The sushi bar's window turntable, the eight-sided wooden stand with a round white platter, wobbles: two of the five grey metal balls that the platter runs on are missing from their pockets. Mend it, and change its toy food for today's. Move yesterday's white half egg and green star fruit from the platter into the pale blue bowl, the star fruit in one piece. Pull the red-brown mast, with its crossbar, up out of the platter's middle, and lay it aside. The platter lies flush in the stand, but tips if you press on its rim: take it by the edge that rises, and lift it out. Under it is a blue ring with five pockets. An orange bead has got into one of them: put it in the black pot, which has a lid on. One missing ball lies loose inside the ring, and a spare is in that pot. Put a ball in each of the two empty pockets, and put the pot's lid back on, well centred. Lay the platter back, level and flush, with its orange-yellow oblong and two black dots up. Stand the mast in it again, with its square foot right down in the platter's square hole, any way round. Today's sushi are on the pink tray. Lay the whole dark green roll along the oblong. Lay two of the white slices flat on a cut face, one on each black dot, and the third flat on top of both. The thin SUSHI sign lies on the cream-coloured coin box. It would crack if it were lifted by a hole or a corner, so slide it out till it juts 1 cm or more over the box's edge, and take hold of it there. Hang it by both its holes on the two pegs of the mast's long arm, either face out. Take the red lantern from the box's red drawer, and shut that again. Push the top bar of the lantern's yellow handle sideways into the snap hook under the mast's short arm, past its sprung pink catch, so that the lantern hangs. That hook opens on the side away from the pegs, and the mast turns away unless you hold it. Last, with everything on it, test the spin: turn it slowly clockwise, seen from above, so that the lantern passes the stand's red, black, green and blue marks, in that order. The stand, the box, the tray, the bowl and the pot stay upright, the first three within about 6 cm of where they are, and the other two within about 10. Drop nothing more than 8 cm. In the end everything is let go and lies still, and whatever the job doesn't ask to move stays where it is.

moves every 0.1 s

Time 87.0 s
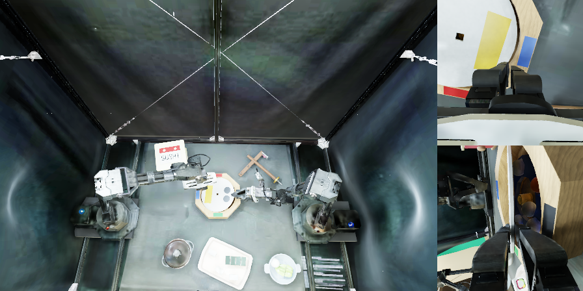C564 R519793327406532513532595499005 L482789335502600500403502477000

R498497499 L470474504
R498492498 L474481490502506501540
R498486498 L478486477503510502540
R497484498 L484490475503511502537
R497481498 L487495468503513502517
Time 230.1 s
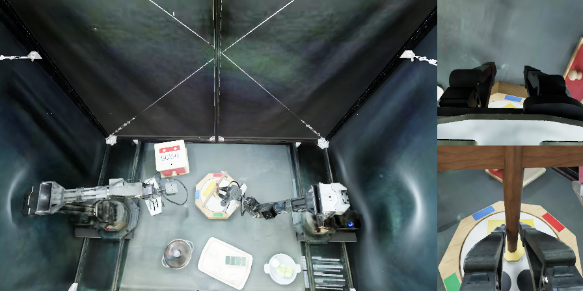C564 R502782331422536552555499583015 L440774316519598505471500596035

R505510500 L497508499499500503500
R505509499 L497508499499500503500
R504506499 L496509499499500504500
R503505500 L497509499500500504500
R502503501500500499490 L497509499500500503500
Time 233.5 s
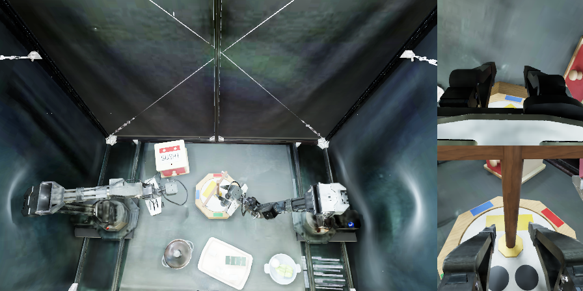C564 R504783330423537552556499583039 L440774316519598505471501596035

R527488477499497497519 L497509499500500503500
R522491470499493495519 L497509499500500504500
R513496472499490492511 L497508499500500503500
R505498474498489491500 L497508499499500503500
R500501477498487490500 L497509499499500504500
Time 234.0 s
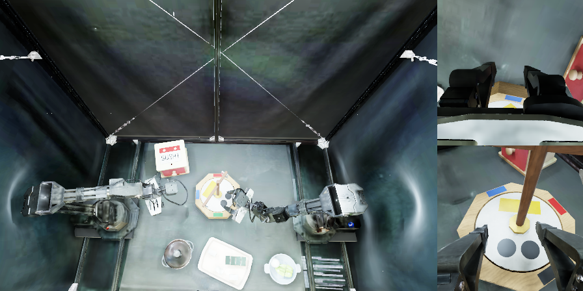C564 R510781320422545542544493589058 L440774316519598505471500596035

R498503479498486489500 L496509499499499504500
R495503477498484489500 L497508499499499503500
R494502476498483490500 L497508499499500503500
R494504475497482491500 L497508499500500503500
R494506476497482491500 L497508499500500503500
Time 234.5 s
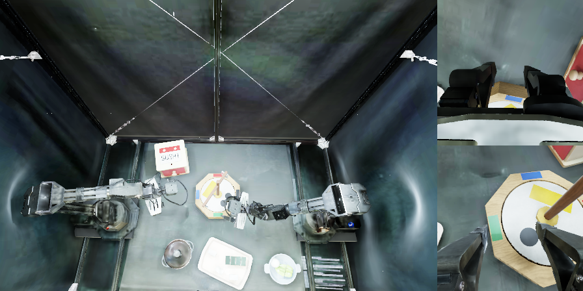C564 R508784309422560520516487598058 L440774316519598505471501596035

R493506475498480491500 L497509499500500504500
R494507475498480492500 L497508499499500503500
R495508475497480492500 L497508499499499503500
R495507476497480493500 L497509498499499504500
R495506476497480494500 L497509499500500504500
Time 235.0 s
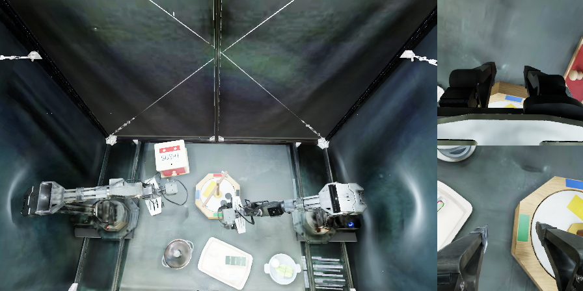C564 R505787298428569496482487598058 L440774316519598505471501596035

R495506476496480495500 L497508499500500503500
R494504475495480496500 L497508499500500503500
R495504476495480496500 L497508499499500503500
R495504476495480497500 L496509499499500504500
R495504476494480498500 L497508499499499503500
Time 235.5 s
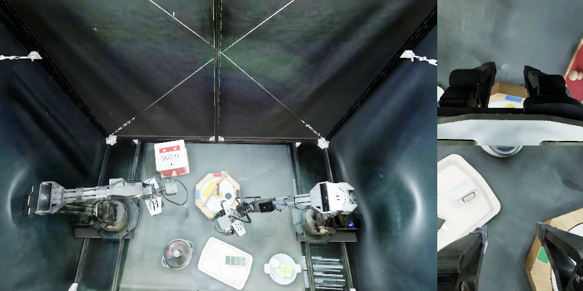C564 R503790288438573471450492586058 L440774316519598505471501596035

R495503476493480499500 L497508499500500503500
R495503476492480500500 L497508500500500503500
R495502476492480502500 L497508499499500503500
R495501477491480502500 L497509499499500504500
R494500479490482503500 L497509499500500504500
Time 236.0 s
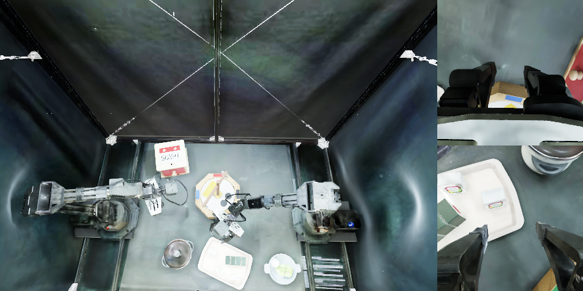C564 R501793278451569447425497566058 L440774316519598505471501596035

R495499481491484503500 L497508499500499503500
R496498484492488502500 L497508499499500503500
R497497487493490503500 L497508499499500503500
R497497489493492503500 L496509499499500504500
R497497490494494502500 L497508499500500503500
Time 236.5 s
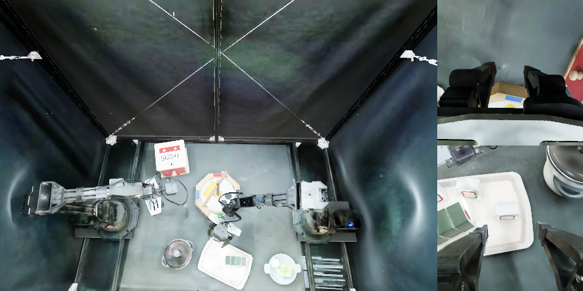C564 R500794272460563434414498550058 L440774316519598505471501596035

R497495492494495502500 L497509499500500504500
R497495491494495502500 L497508499500500503500
R498495492494495502500 L496508499499500503500
R499495494496497501500 L497508499499500503500
R499496496 L497508499499500503500
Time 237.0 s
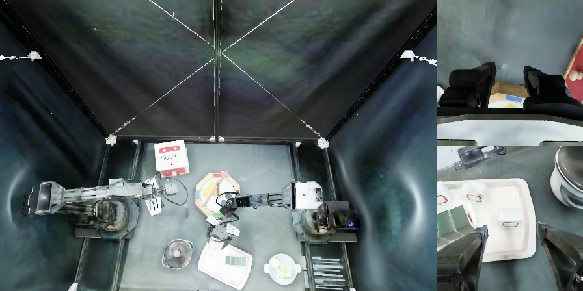C564 R499795270464560429410498544058 L440774316519598505471501596035

R499496496 L497508499500500503500
R499496497 L496509499500500504500
R500494496 L497508500500500503500
R499494496 L497509499499499504500
R499494496 L497508499499500503500
R499494496 L496509499499500504500
R500495496 L497509499500500504500
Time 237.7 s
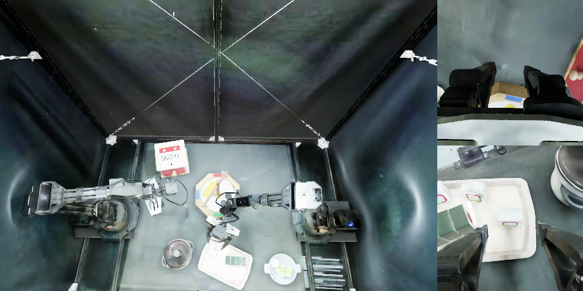C564 R499795270464560429410498544058 L440774316519598505471501596035

R500495496 L496509499500500504500
R499494497 L496508499500500503500
R499494496 L497509499499500503500
R500496497 L496509499499499504500
R500495497 L497509498499500504500
R500496498 L497508499499500503500
R501496496 L497508499500500503500
R500496498 L496509499500499504500
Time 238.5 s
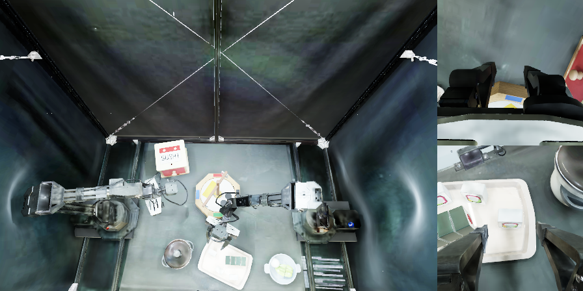C564 R499795270464560428410499544058 L440774316519598505471500596035

R500496497 L496509499500500504500
R500496497 L496509499499500504500
R500496497 L497509499499500503500
R500496497 L497509499499500503500
R500496498 L497509499500500503500
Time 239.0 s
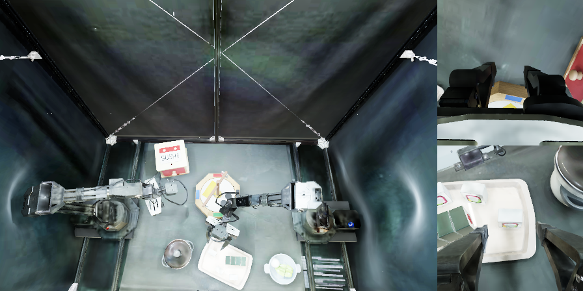C564 R499795270464560428410499544058 L440774316519598505471501596035

R500496497 L497509499500500504500
R500496498 L497509499500500504500
R500496497 L496509499499500504500
R500496497 L496509499499500504500
R500497498 L497508499499500504500
R500496498 L497508499499500503500
R500496498 L497509499499500503500
R500496498 L497508500500500503500
R500496498 L497509499500500504500
R500496497 L496509499500500504500
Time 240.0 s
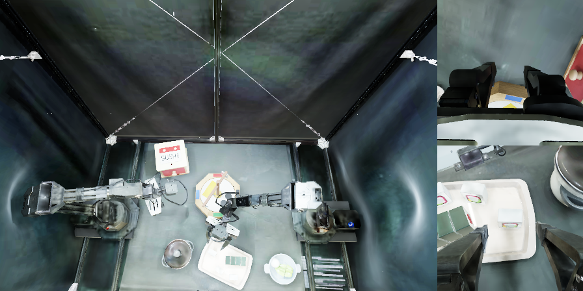C564 R499795270464560428410499544058 L440774316519598505471500596035

R500496498 L496509499500500504500
R500496498 L496509499499500504500
R500496498 L497508499499500503500
R500496498 L497509499499499504500
R500496497 L497509499499500504500
R500496497 L497508499500500503500
R500496497 L497509499500500503500
R500495497 L497509499499500504500
R500497498 L496509499499500504500
R500497499 L496509499500500504500
R500496498 L497508499500500503500
R500497498 L496509499499500504500
R500496498 L497509499499500504500
R500497499 L497509499499500504500
R500496499 L497508499499500503500
R500496498 L497508499500500503500
R500497499 L497508500500499503500
R500497498 L497509499500500504500
R500497499 L497509499499500504500
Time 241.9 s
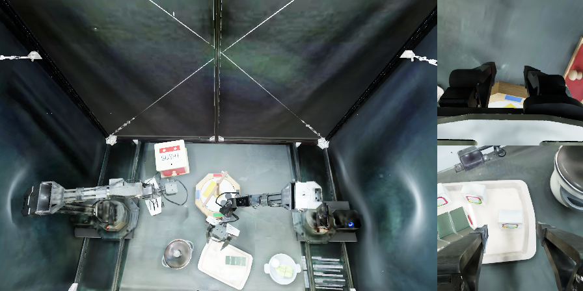C564 R499795269464559428410499544058 L440774316519598505471500596035

R500496498 L497509499499500504500
R499498498 L497508499499499503500
R500501497 L496508499500500503500
R499503497 L497508499499499503500
R500505495 L497509499499500504500
R499505495 L497509499500500503500
R500505493 L497508499500500503500
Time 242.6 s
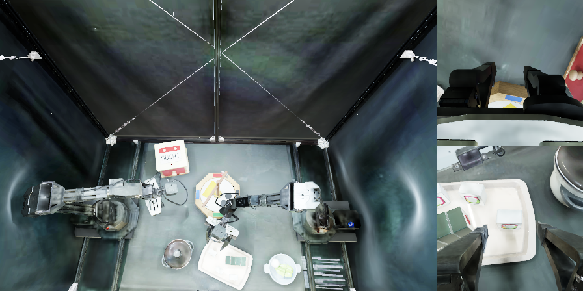C564 R498796269463559428411499545058 L440774316519598505471501596035

R499504494 L497508499500500503500
R499504494 L497509499499500504500
R500504494 L497508499499500504500
R499504494 L496509498499500504500
R499504494 L497508499500500503500
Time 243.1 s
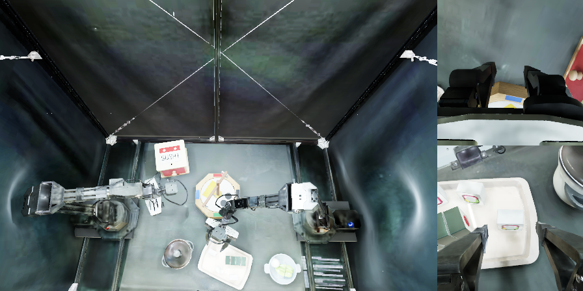C564 R498799268463559428411499545058 L440774316519598505471501596035

R498504494 L497508499500500503500
R498504494 L497509499499500503500
R498505494 L497509499499500503500
R498503494 L497509499499500504500
R499503494 L497509499500500504500
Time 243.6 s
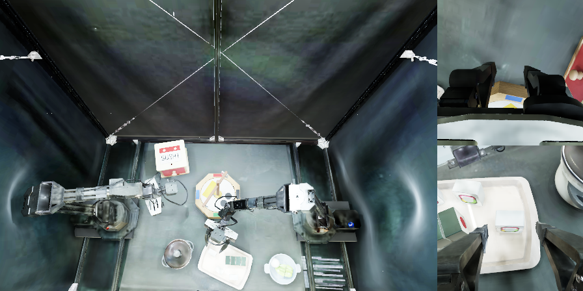C564 R497801267463559428411499545058 L440774316519598505471501596035

R499504495 L496509499500500504500
R499505494 L497508499500500503500
R499504494 L497508499499500503500
R498503494 L496509499499499504500
R499503495 L497508499499499503500
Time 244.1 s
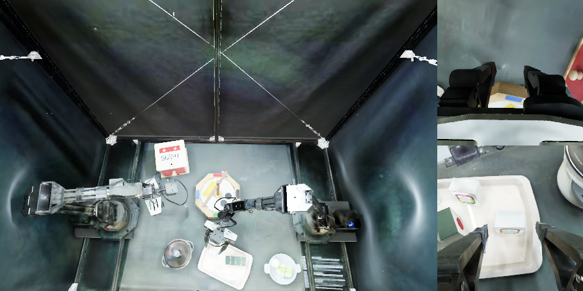C564 R497803266463559428411499545058 L440774316519598505471501596035

R499503495 L496509499499500504500
R499503494 L497509499500500504500
R499504494 L497509499500500504500
R499504493 L496509499500500504500
R499503494 L496508499499500503500
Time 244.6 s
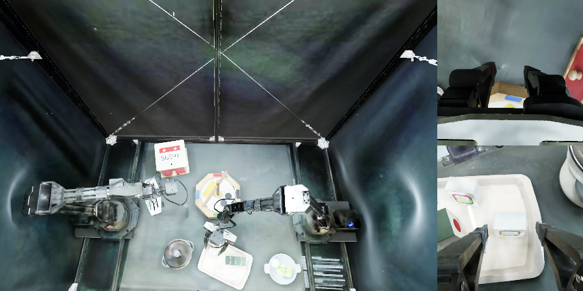C564 R496805265463559428411499545058 L440774316519598505471500596035

R499502495 L497508499499500503500
R500500496 L497509499499499503500
R500498497 L496509499500500504500
R501499496 L497509499500500504500
R501498496 L497509499499500504500
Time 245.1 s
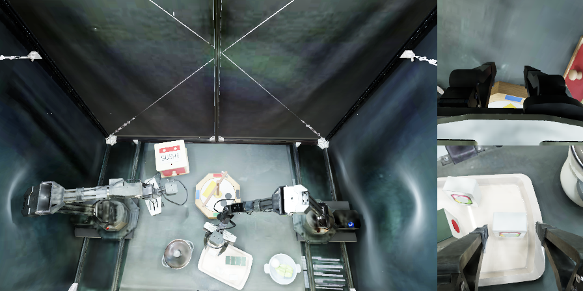C564 R496806264463559428411499545058 L440774316519598505471500596035

R500498496500499500492 L497508499499500503500
R500498497500500500492 L497508498499500503500
R502498498500500500484 L497509499500500504500
R502498498500500500484 L497509499500500504500
R502498498499500500484 L496509499499500504500
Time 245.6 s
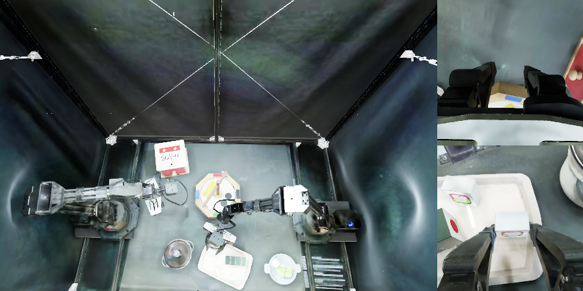C564 R496806264463559429411498545038 L440774316519598505471500596035

R502498498499500500484 L497508499499500503500
R503498498499500499484 L497509499499500503500
R503498499499500499492 L497509499500500503500
R503498498499499499492 L497508499500500503500
R503498498499499499492 L497508499500500504500
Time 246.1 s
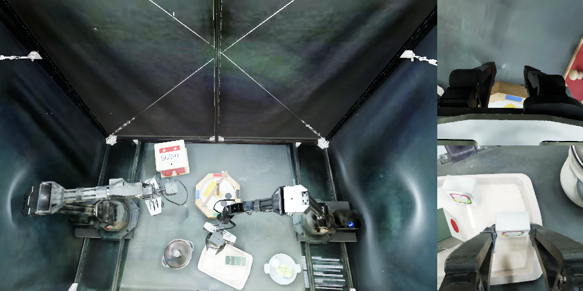C564 R496806264463559428410498544037 L440774316519598505471501596035

R502498498 L496509499500500504500
R501498499 L497508499499500504500
R501498498 L497508499499499503500
R501497499 L497509499499500504500
R501498498 L497508499499500503500
R502498499 L497509499499499503500
R501497499 L497509499500500503500
R502498499 L496509499500500504500
R501497498 L497508499500500504500
R501498498 L496509499499499504500
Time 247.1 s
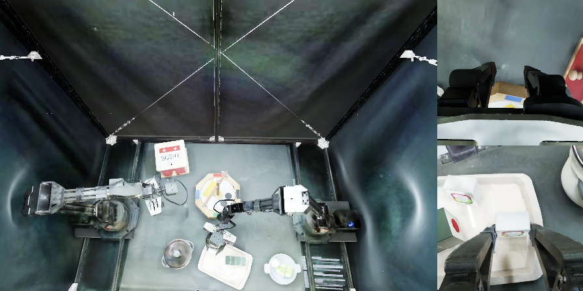C564 R496806264464559428410498544037 L440774316519598505471500596035

R501497498 L497508499499499503500
R502498499 L497509499499500503500
R500497499 L497509499500500503500
R501497499 L497508499500500503500
R502497498 L497508499500500504500
R501498499 L496508499499500504500
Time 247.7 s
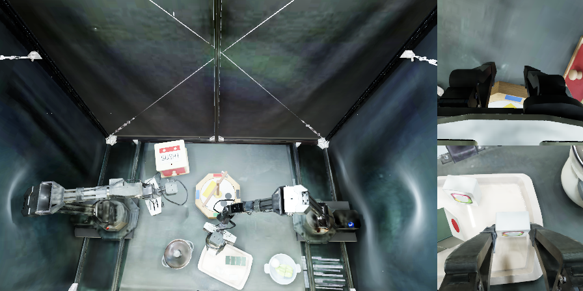C564 R496806264464559428410498544037 L440774316519598505471500596035

R502498499 L496509499499499504500
R501498499 L497509498499500503500
R502498499 L497508499499500503500
R504480497 L497508499499500503500
R505463496499500499490 L497509499500500504500
R504458501503497501490 L497508499500500503500
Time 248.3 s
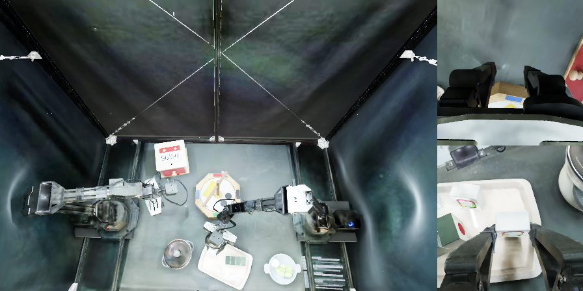C564 R497801264464560428410500544037 L440774316519598505471501596035

R504463505508494504490 L497509499500500504500
R503473512513492507490 L497509499499500504500
R503480515516491508490 L497508499499499503500
R504485516518490508490 L497508499499499503500
R505487516518490508490 L496509499500500504500
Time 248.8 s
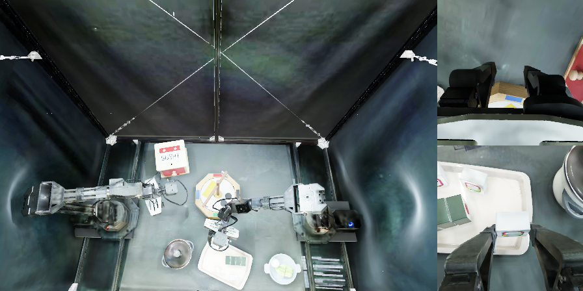C564 R499794270468572439406485531037 L440774316519598505471501596035

R507488516519490508490 L497509499500500504500
R509490515519489507490 L497509499499500504500
R510491516519489506490 L497508499499499503500
R511493516519490506490 L497508498499499503500
R511493516519490506490 L496509499499500504500
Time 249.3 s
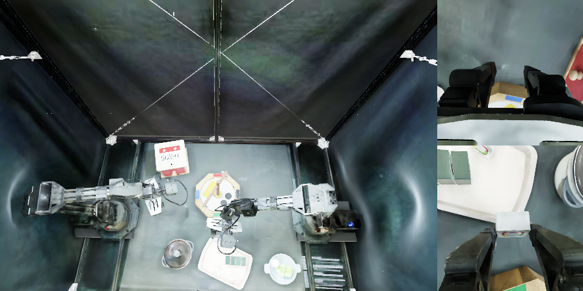C564 R502792279470585457405470508037 L440774316519598505471501596035

R511493517519490506490 L497508499499500503500
R511494516518489505490 L497509499500500504500
R510493516518489505490 L497509500500499504500
R511494517519489505490 L497508499500500503500
R510493517519489505490 L497508498499500503500
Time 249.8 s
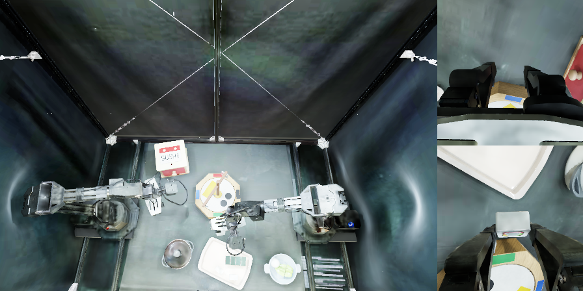C564 R505790287469592478408464482037 L440774316519598505471500596035

R511494517519489505490 L497509499499500503500
R511494517519489505490 L497509499499499504500
R510494518519489505490 L497509499499500504500
R510494518519488504490 L497508499500500503500
R510495518519488504490 L497508499500500503500
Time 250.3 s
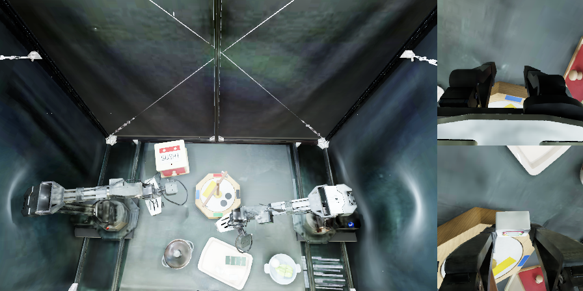C564 R509788295465594499416468456037 L440774316519598505471501596035

R510495518519488504490 L497509499499500504500
R510495518518487503490 L497508499499500504500
R511495519518487503490 L497508499499500503500
R511495519519487503490 L497508499500500503500
R511496519519486502490 L497509499500500504500
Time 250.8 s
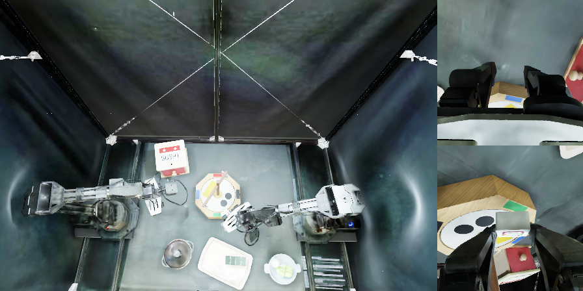C564 R512786304459589518428480434037 L440774316519598505471501596035

R510495519519486502490 L496509499500500504500
R511496520519486502490 L497509499499500503500
R508499520517488501490 L497508499499500503500
R506502520515489501490 L497509499499500503500
R503509517510493500490 L497509499500500504500
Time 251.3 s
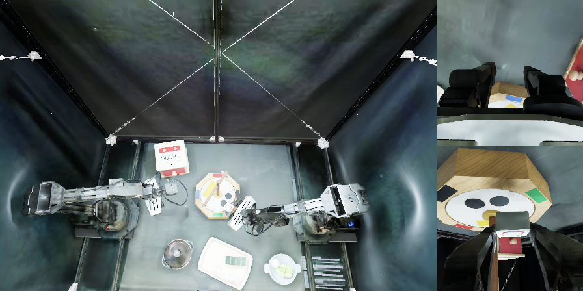C564 R514785311452582531442497419037 L440774316519598505471501596035

R500513513506496500490 L497509500500499504500
R500516511503498498490 L496509499500500504500
R499517508 L497508499499500503500
R499515506 L497508499499500503500
R498513505 L497509498499500503500
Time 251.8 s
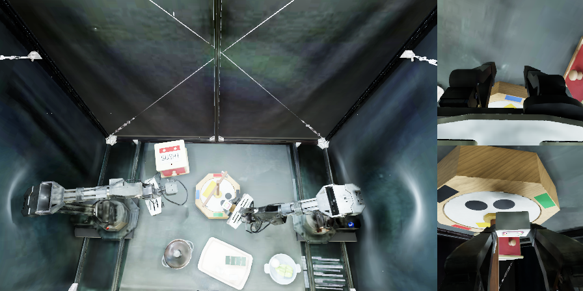C564 R513790314451581532444500417037 L440774316519598505471501596035

R498510505 L497509499499500504500
R497508505501501500490 L496509499500500504500
R496506505 L497508499500500503500
R495505504 L497509499499500504500
R497504503501499500490 L497509499499500504500
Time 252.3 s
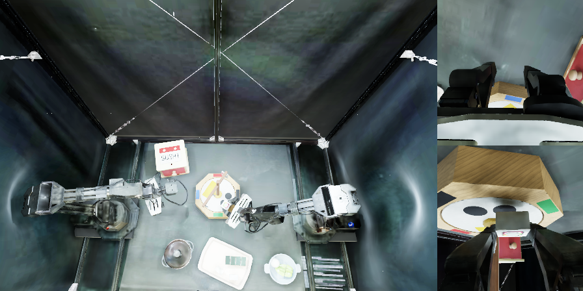C564 R512792315452581533444500417037 L440774316519598505471501596035

R498501501 L497509498499500504500
L497509499500500504500
R499501502 L497508499500500503500
R500502501 L497508499500500503500
R499501501 L497509499499500504500
R500501502 L497508499499500503500
R499501501 L497509498499500504500
R500502501 L497508499500500503500
R500502501 L497508499500500503500
R499501501 L497509499500500504500
R499501501 L497509499499500504500
R500502501 L496509499499500504500
R500502501 L497509499499500504500
R500502501 L497508499500500503500
R500502501 L497508499499500503500
R500502501 L497509499499500503500
R499502501 L497508499499500503500
L497509499500500504500
L497509500500500504500
L497508499500500503500
L496509499499500504500
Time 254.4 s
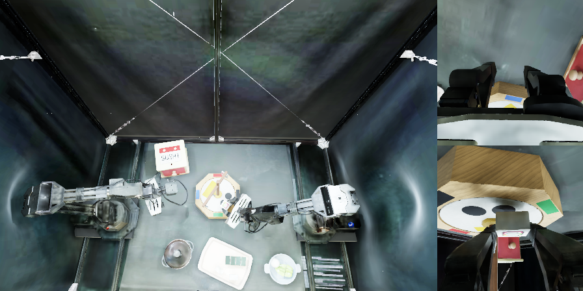C564 R511793315451581533445501417037 L440774316519598505471501596035

L497508499499500504500
L497508499500500504500
L497508499500500503500
L497508499499500503500
L497508499499499503500
L497509499499500503500
L497509499500500503500
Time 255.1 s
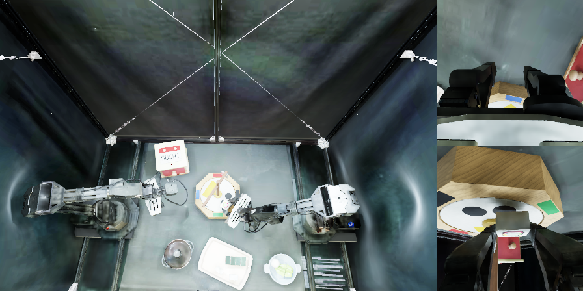C564 R511793315452581533445501417037 L440774316519598505471501596035

L497509500500499503500
L497508500500500504500
L496508499499500504500
L497508499499500504500
L497508499499499503500
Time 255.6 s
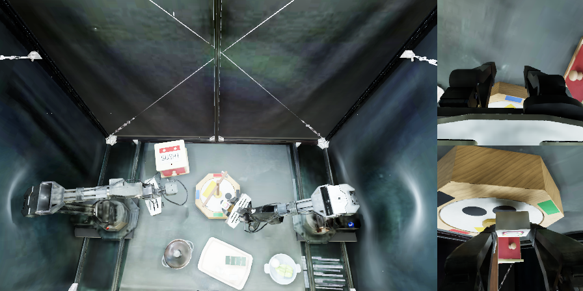C564 R511793315452581533445501417037 L440774316519598505471500596035

L497509499500500503500
L497508499500500503500
L497509499499500503500
L496509499499500504500
L497509499499500504500
L496509499500500504500
L497508499500500504500
R497502505500498500490 L497508499500500503500
R495505511 L497508499499500503500
R496504511 L497509499499499504500
R497506508 L496509499499499504500
R497507506499499501490 L497508499500500503500
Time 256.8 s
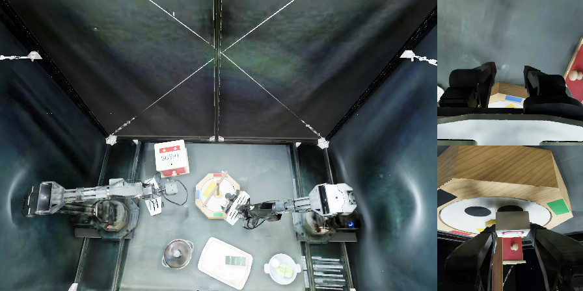C564 R510794319451581532445500416037 L440774316519598505471500596035

R498505504 L496509499499500504500
R502507503 L497508499499500503500
R505508501500500498490 L497509499499500504500
R506509500 L497509499500500503500
R508511500 L497508500500499503500
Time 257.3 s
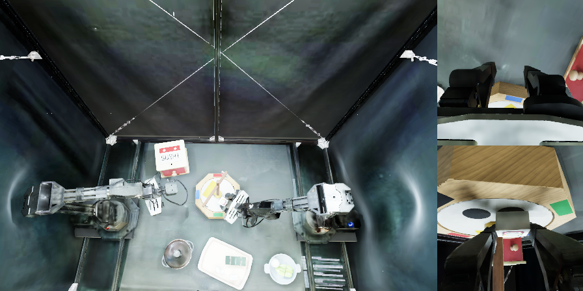C564 R509796320450580532445499416037 L440774316519598505471501596035

R507509500 L497508499500500503500
R507507500 L497508499499500504500
R506506501 L497508499499500504500
R507506501 L497508499499500503500
R506505501 L497508499500500503500
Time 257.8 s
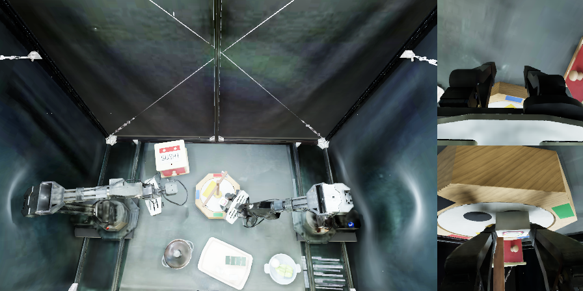C564 R509796320450580532446499416037 L440774315519598505471501596035

R507506500500500498514 L498508499500500503500
R506505500500500498509 L497508499500500503500
R504504498501500498505 L497508499499499503500
R502502497501499499500 L497508499499499503500
R501502497 L497508499499499503500
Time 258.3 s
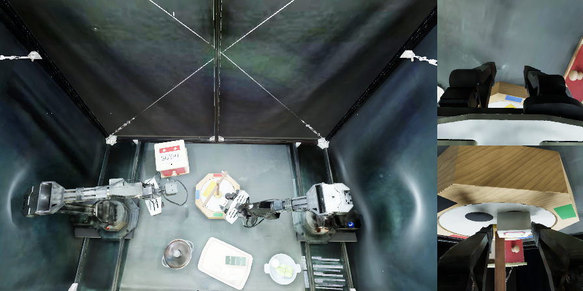C564 R509797320450580532445500416045 L440774316519598505471501596035

R502503497 L497508499500500503500
R502502497 L496509499500500504500
R503502497 L497509499500500504500
R503502497 L496509499499499504500
R503503497 L497509499499499504500
R503503497 L497508499499500503500
R502502497 L498507499
R503502497 L497508499500500503500
R503502497 L497509499500500503500
R502502497 L497508499499500503500
R503503497 L497509499499500504500
R503502497 L497509499500500504500
R503502497 L497509499500500504500
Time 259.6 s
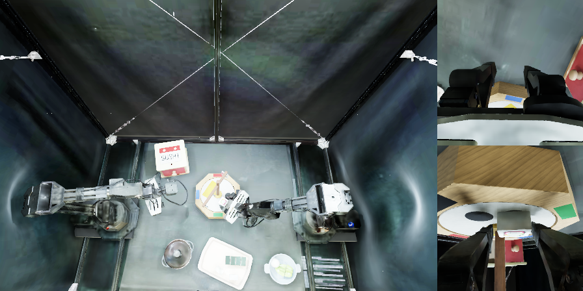C564 R509797320450580532445500416045 L440774316519598505471500596035

R503503497 L497508499500500503500
R503502496 L497508499499499503500
R503503497 L497508499499500503500
R503502497 L497509498499500504500
R502502496 L497508499499500504500
R503502496 L497508499499499503500
R503502496 L497508499499500503500
R502502497 L497508499499499503500
R502502496 L497508499500500503500
R503502496 L497508500500500503500
R503502497 L497509499500500504500
R507492492 L497508499500500503500
R511483488500498499500 L497509499499500503500
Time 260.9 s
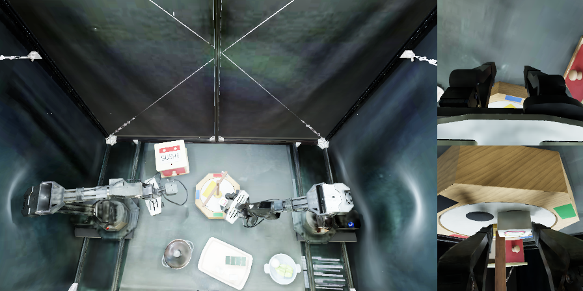C564 R510795320450580532445500416045 L440774316519598505471500596035

R513474486 L497508499499499503500
R514473487 L497509499500500504500
R517480477498501498506 L497508500500500503500
R520485467496504498506 L497508499500500503500
R517490468496503498500 L496509499499499504500
